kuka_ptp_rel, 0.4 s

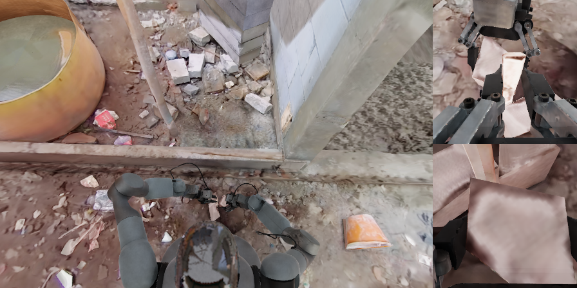R joints -39 56 -31 67 11 -5 -32, 381 -63 44, 17 62 -77, 96 -27 -1, 75. L joints -12 -63 107 -74 -59 -21 20, 364 -24 158, -7 -76 -65, -100 9 0, 17. Camera 70 -11 1577, 43 0 -90, 3 -100 1

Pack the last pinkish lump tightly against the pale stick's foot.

R: PTP_REL {A1 0.18, A2 1.23, A3 -0.23, A4 -0.67, A5 -0.34, A6 -0.42, A7 0.38}
R: GRIP(34.9)
L: PTP_REL {A1 0.01, A2 0.08, A3 0.00, A4 0.15, A5 0.00, A6 -0.13, A7 0.19}
L: GRIP(0.0)
